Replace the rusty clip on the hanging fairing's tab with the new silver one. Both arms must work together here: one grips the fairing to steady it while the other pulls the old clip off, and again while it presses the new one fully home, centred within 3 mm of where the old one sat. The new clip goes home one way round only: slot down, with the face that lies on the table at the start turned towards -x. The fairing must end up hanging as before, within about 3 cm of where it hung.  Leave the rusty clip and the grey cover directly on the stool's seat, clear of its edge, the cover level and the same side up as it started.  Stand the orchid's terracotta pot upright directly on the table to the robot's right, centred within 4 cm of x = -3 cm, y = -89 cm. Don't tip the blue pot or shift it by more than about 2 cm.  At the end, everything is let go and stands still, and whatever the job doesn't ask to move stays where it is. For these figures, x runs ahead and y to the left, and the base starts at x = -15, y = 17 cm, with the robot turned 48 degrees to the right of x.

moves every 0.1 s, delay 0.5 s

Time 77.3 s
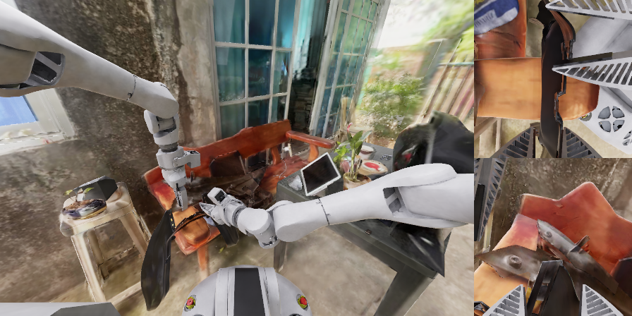C527 R465620397441534573564463568051e592561311 L444617380500600502565501424024e428483316 E500527

L502503500
L501502501
hold
hold
hold
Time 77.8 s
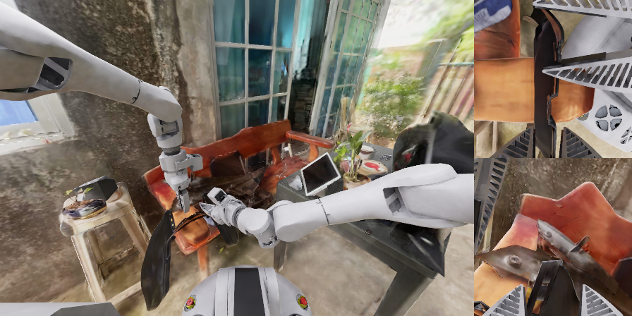C527 R465620397441534573564463568051e592561311 L446620379500600500564500423024e430484317 E500527

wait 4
L501505502
L503511504500501501500
L505520505
L506526506
L504526503
L503524501
L502517500
L501511499
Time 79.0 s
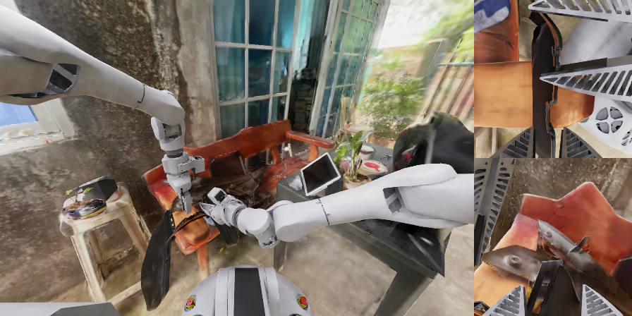C527 R465620397441534573564463568051e592561311 L447622380500600500563500422024e431486318 E500527

L500505499
L500502499
L500500499499500500491
L500500499499500500491
L499500499500500500487e496502500
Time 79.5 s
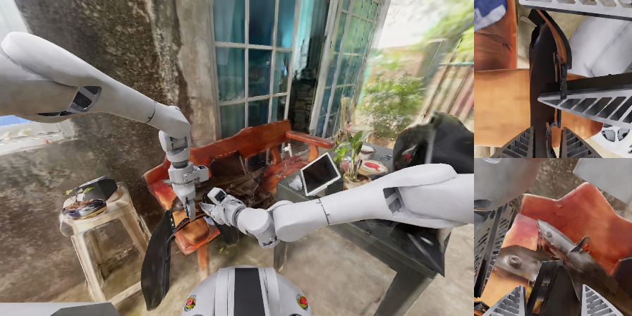C527 R465620397441534573564463568051e592561311 L449633382500600500563501422024e434494322 E500527

L499501499500500500489e495502500
L498501498499500500494
L498501499
L498501499
L499501499
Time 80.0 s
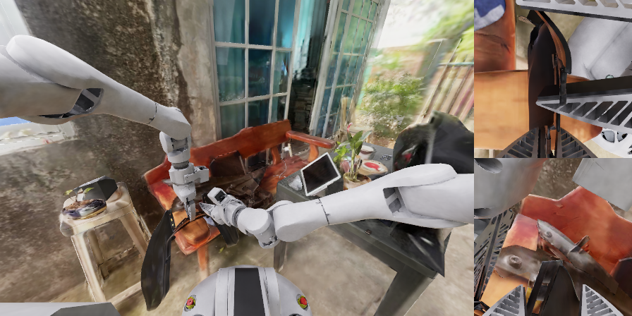C527 R465620397441534573564463568051e592561311 L449634382500600500562500422014e435494323 E500527

L499499499
L499498499
L499494499
L499490499
L499482500
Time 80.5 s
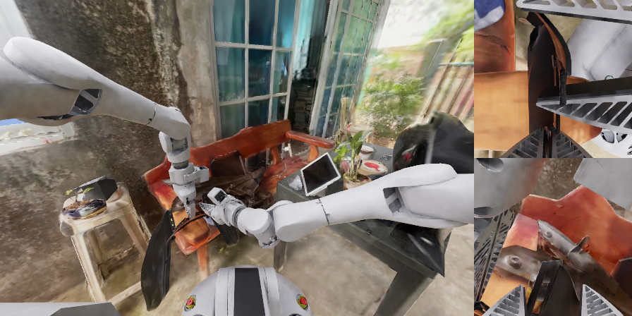C527 R465620397441534573564463568051e592561311 L450634382501600500562500422005e434495323 E500527

L499477501
L500479501
L500483502
L500490501
L500495501
L500498500
hold
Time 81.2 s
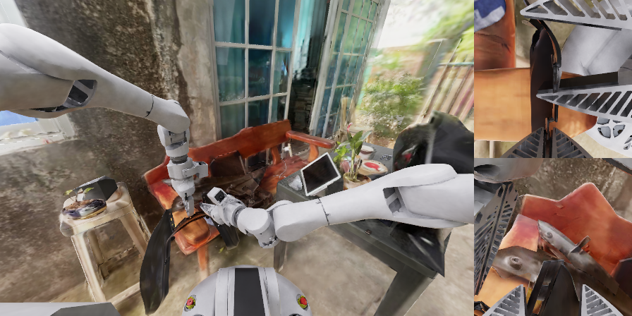C527 R464620397441534573564464568051e592561311 L449628381500600499562499422005e433491321 E500527

L501498501
L501498501
hold
hold
hold
hold
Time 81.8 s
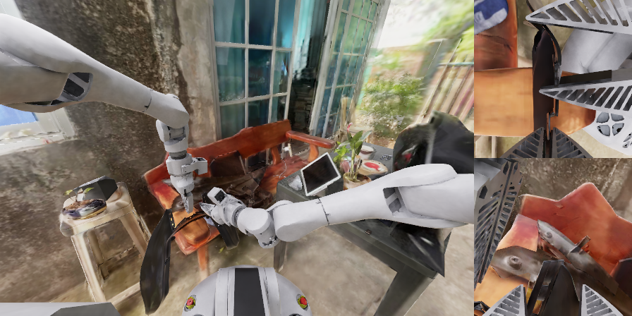C527 R465620397441534573564463568051e592561311 L449625381500600499562500422005e433489320 E500527

L497492502
L493485504
R500501500500500500514 L487476507
R500501500500500500512 L484470509501499500496
R499500499500500500508 L487473509
R503495492500500500516 L483480509503495500496
R508491486500499500516 L478484509506491500496
R516487482499499499500 L476491506507488499496
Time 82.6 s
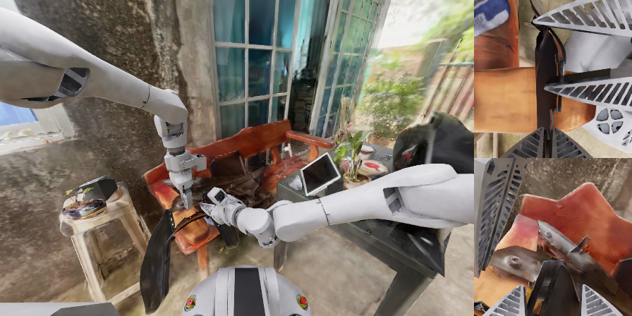C527 R465620397441534573564463568053e592561311 L447620382500600499562499421005e433487319 E500527

R522482480500499498496 L478497505507487498496
R518485485500499498500e523492490 L483501502505490499496
R517491493498495493490e519485495 L482501502506489499496
R517495494496492488490 L479501504508486499496
R522493501497491485490 L473501505509484498496
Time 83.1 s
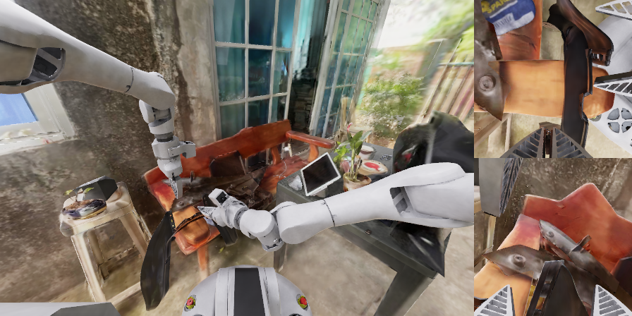C527 R466619394441534573563464568076e594561310 L439610387499600504567504426005e429482316 E500527

R522493504497489485490 L474501505509485498496
R531496504496489484490 L475501506509485498496
R537495505496490484490 L475501506509484498496
R524494506499494491490 L486500504505490499496
R524493507500495492490 L488500503505492499496
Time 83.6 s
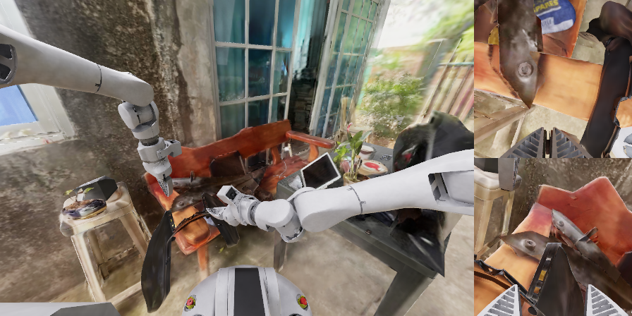C527 R476615385440546565552460576060e605551308 L427609390498598519583512445005e415482309 E500527

R532499501497493489490 L484501505507490499496
R531495505498494490492 L484502503506490498496
R532493505499495491500e510488492 L487501503505491498496
R536495503499494491500e512490489 L486501504505490499496
R538495502498494491500 L484501504506489499496
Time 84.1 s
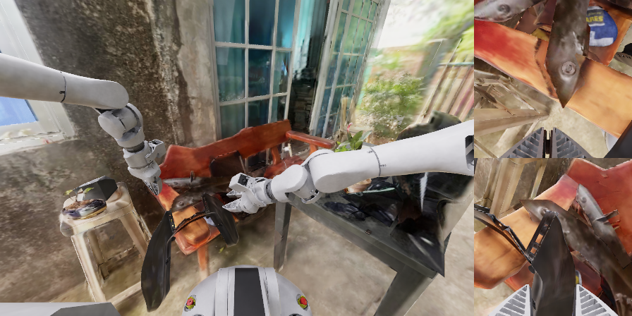C527 R488615385442563551528456586038e611535308 L416610392493595531593517468005e403484301 E500527

R524495503499497494500 L491501502504493499496
R523493504500497494500 L491501501504494498496
R533497499498494492500 L487501503505491499496
R539495501498494491500 L483502503506489499496
R523492503500497495500 L491502502504493499496
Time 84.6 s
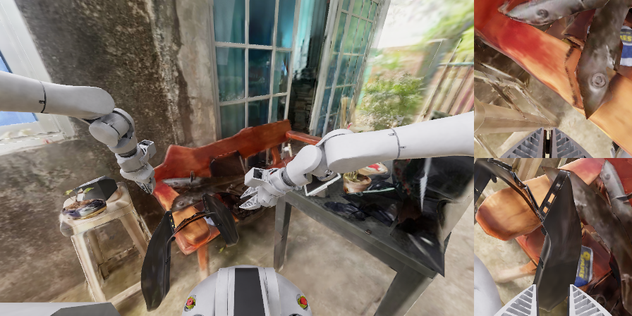C527 R504615384448575541510458590028e616528305 L407610395488591539597519486005e397487296 E500527

R522492502500497496500 L491503500503493498496
R530495497499495494500 L487502502504491498496
R536493498499495493500 L483503502505490499496
R523493501499497496500 L490504500504493499496
R522493501499497496500e505502492 L490504500504493499496
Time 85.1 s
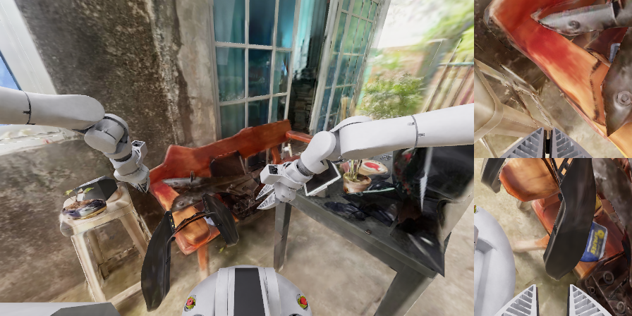C527 R519615383456583534497461592028e620522301 L401609397483587545598519501005e392490292 E500527

R530495497499495494500e507502490 L486503501505491499496
R535496495498495493500 L483503502505490499496
R523496498499497496500 L489504500503493499496
R522494500500497496500 L490504500503493499496
R531496496499495494500 L486504500504491499496e501499501
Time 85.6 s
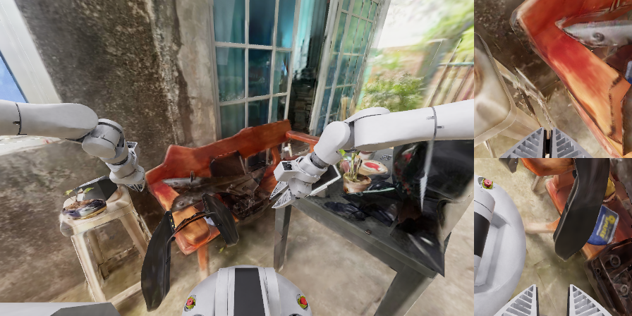C527 R533613381462588528487465593028e623520296 L394609399478584550597517515005e389493289 E500527

R536494496499495493500 L484504500505489499496e502499502
R523495499500497496500 L491496505505493499496
R522495498499497496500 L490499504504494499496
R531496495498495494500 L485503502505491499496
R536495495499495494500 L482504501505489499496e504499506
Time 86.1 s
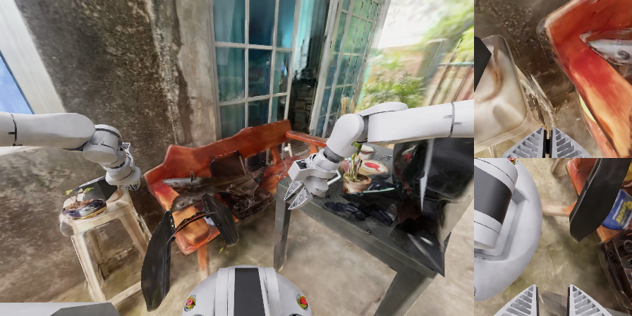C527 R548613378469593522476470592028e626520292 L387610400471580553594515530005e388496288 E500527

R523496497500497496500 L490504499503493499496e506495507
R523496497499497496500 L490496505505494500496
R531497495499496494500 L487497506506491499496
R536496495499495493500 L483503502505489499496
R523496497499497496500e501491495 L488504499503493499496
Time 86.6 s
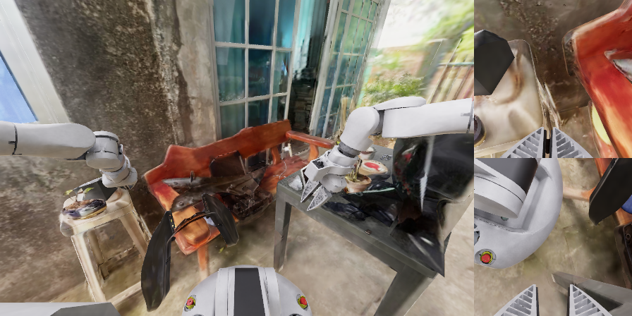C527 R563612375477596517466476591028e627519288 L380611402464576555589510544005e388497289 E500527

R523497497499497496500e501490496 L488505499503493499496
R529491499500495495500 L484505502504491499496e507501511
R535494496499495493500 L482506502505490500496e509501514
R524497497499497496500 L489502503503494500496
R523498497499497496500 L489510504501496499496
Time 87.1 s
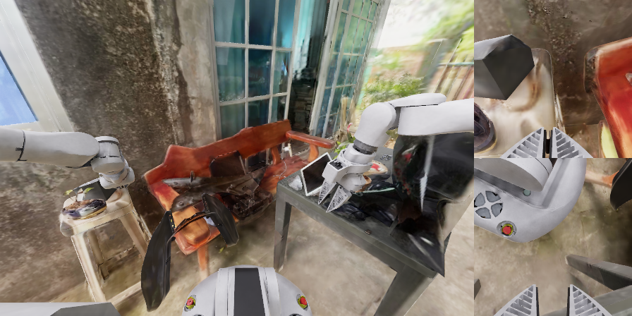C527 R578612372486598513459482589028e629519284 L374610404457571556582505557005e389497291 E500527

R532499494499496494500e501487495 L486516509501497499496
R536499493499495493500e501485495 L483521510501497500496
R522487506502496495500 L489516504
R522493502500496496500 L489519506
R532499495498495494500 L485524513
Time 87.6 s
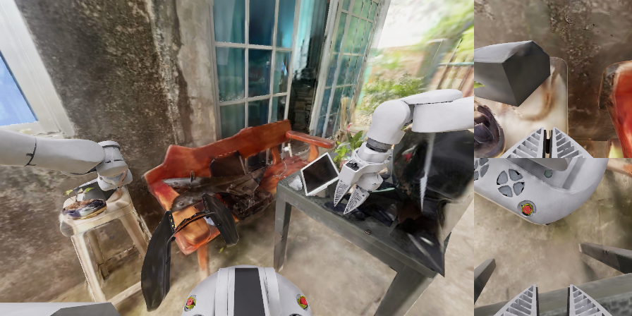C527 R591611370493599510452488587028e630517281 L367611406451568555575501566005e392499296 E500527

R536500494498495493500e500489497 L483529513
R530510497499497495500e499488500 L484533511
R523511506501497496500 L486531510
R514510504500498498500 L491524505
R508514500 L495519501
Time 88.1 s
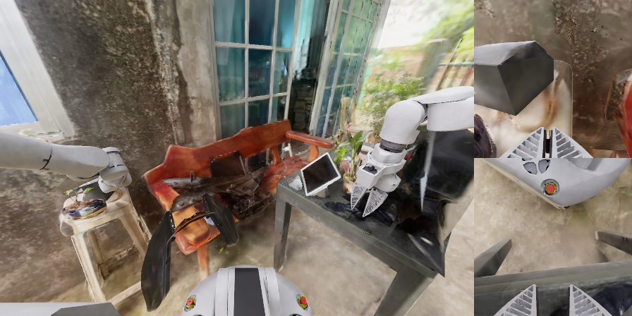C527 R606612366502600507445495583028e630514280 L361618412450566555573499568005e395504302 E500527

R506517501 L497515500
R505516501e498497505 L498513499
R504513501e498497504 L499511499
R502509501 L499510499
R500506501 L500507499
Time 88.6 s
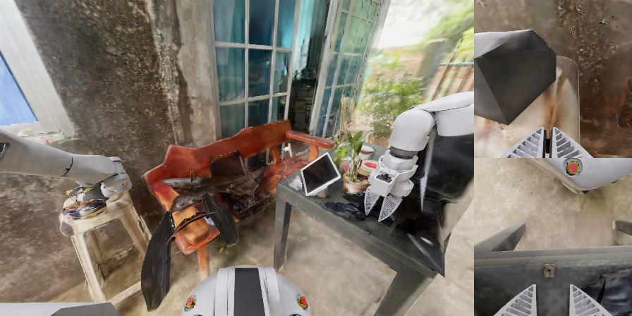C527 R617616365508600506441500581028e630511280 L354628419449566555573499568005e401512310 E500527

R501505502 L500506498
R501505502 L500506499
R501505502 L499507499
R501505503 L500507499
R501505503 L500507498
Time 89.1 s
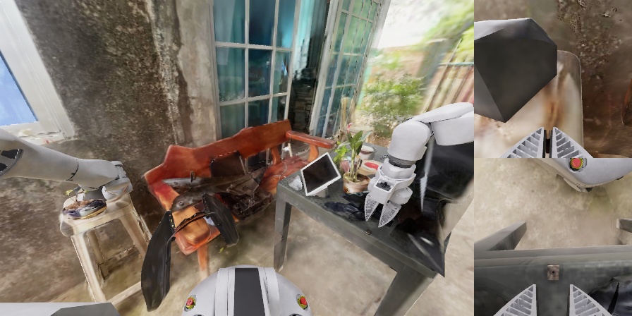C527 R620624366508600505442501581028e629512282 L353633420449567555573500568005e403516312 E500527

R500502502 L500505498
L500503498
R499499502 L501502498
R499499502 L501502498
R499498502 L500502499
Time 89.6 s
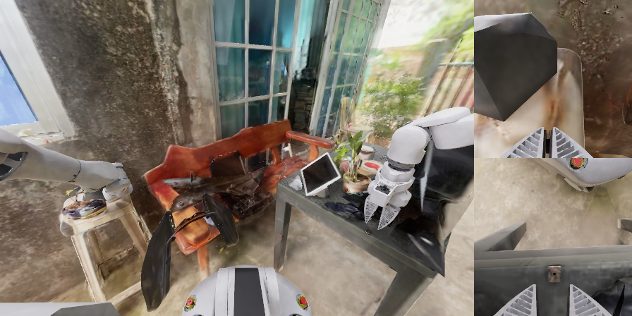C527 R621627366508600505442500581028e629512283 L352635420449567555573500568005e404517313 E500527

R499499502
hold
hold
hold
hold
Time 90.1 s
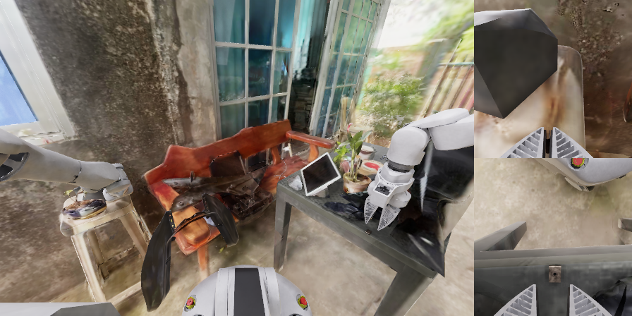C527 R621627366508600505442501581028e629513283 L353635420449567555573500568005e404518313 E500527

R501504501 L500500500500499500514
R502509502
R503516501 L499500500500500500512
R503520501
R502518500 L499500499500500500507
R501513499 L500500500500500500507
R500508499e501507499
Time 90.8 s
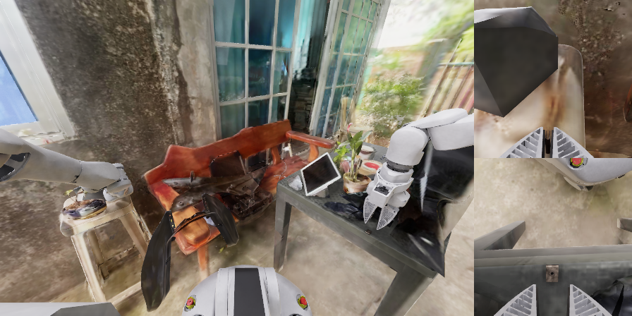C527 R621628367508600505441500581028e629513284 L353636420449567554573499569011e405518313 E500527

R501504500e501506498
R502505496500502500495
R502503497500502499495
R502503498500501500492
R503502498500501499492
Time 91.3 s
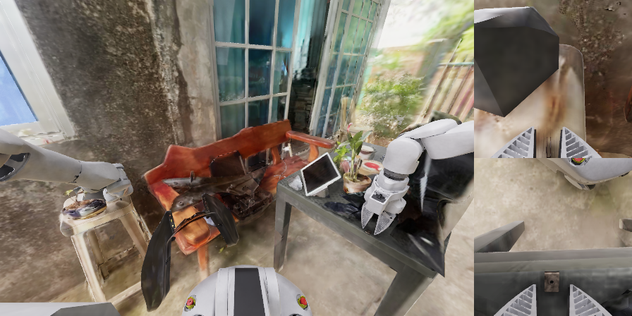C527 R621635368508600506441500580028e628515286 L353636420449567554573499569023e405518313 E500527

R503501497500501499492
R502501498500501500494
R502501499499501500495
R502501499499501500495
R499501498500501500495
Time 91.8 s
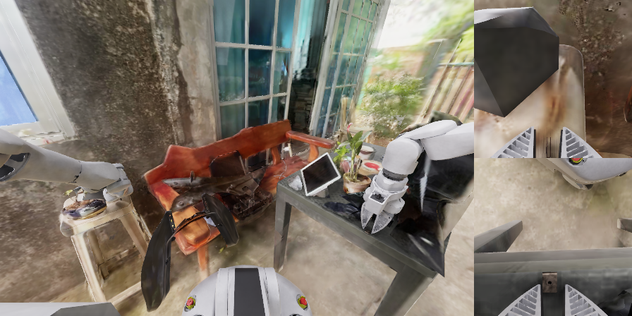C527 R621635368508600506441500580017e628516286 L353636420449567554573499569023e405518313 E500527

R499501498500501500506
R500497498
R501494499
R500482500 L503493497
R499473500 L505487494
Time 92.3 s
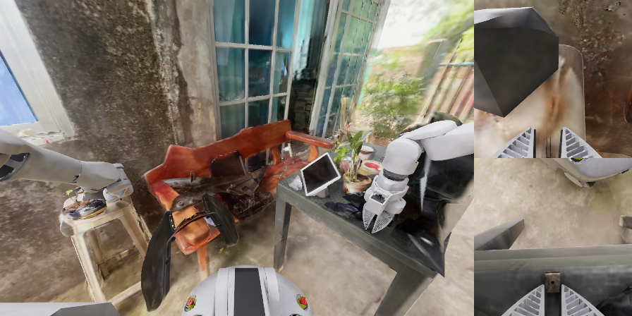C527 R622635368509599506441500581012e628516286 L353636420449567554573499569023e405518313 E500527

R498477502 L506480493
R499486502 L506479494
R499492500 L505480495
R499494499 L504484496
R498495499 L503487497
